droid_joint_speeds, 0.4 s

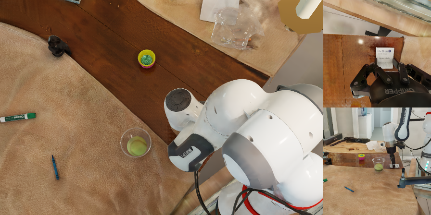R joints -20 3 22 -170 -13 162 -3, 264 14 13, -18 -6 -98, -32 95 0, 61. Camera 88 259 1393, 23 -16 -96, -59 -80 0

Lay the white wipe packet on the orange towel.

[0.38, -0.92, -0.09, 0.13, 0.64, -1.02, -0.37, 0.76]
